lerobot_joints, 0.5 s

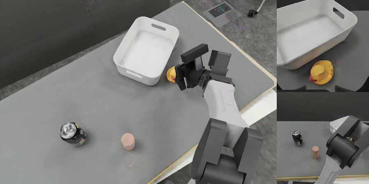R joints -71 111 77 -16 -36 -34, 232 -417 69, 73 -29 -62, -38 -92 -1, 61. Camera 149 -1 759, 25 -34 -91, -81 -58 -1
{"j1.pos": -70.6, "j2.pos": 111.3, "j3.pos": 77.3, "j4.pos": -16.0, "j5.pos": -36.1, "j6.pos": -34.1, "grip.pos": 82}

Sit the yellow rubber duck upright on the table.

{"j1.pos": -67.6, "j2.pos": 115.4, "j3.pos": 79.4, "j4.pos": -12.8, "j5.pos": -33.4, "j6.pos": -30.8, "grip.pos": 84}
